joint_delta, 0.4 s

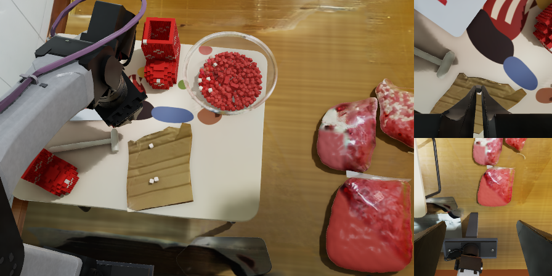R joints -10 85 111 -88 -5 -10, 273 -273 323, 47 0 -88, 1 -100 1, 87. L joints -9 93 60 -45 -12 -51, 299 192 67, 23 17 -96, 69 -72 3, 6. Camera 50 -4 737, 30 7 -95, 8 -100 -4

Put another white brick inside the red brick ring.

R500500500500500500501 L639629672489590910494
